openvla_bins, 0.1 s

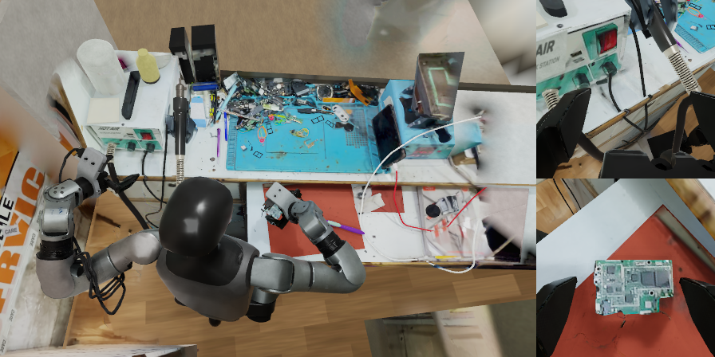R 27 81 1027, -45 -5 89, 63 -72 28, 82. L -362 -27 873, 46 -43 78, 83 53 -20, 82. Camera 1021, 0 -33 -94

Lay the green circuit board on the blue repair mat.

128 128 128 128 128 128 255 128 128 128 128 128 128 255
